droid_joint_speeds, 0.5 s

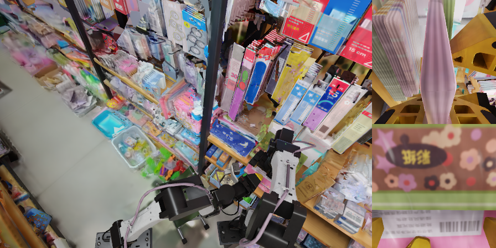R joints -29 71 48 -60 3 19, 184 -339 97, 9 -10 -99, -74 -67 0, 94. L joints -75 139 61 80 -10 -90, 175 -309 78, 42 -91 4, -3 3 100, 11. Camera -121 -16 956, 55 -2 -84, -8 -100 -3

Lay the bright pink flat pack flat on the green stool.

[0.00, 0.04, -0.10, 0.14, 0.01, -0.01, 0.00, 0.00, 0.00, 0.00, -0.03, 0.00, 0.00, 1.00]
